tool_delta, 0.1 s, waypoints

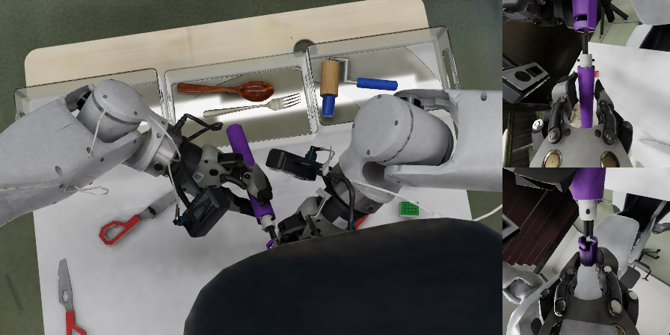R 44 829 -1, -55 59 -59, 80 58 -15, 28. L 10 893 93, 83 39 -39, -55 60 -58, 29. Camera 1117, 0 99 16, 100 0 0

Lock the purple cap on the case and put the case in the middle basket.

R515499500500500500472 L500500500501500499471
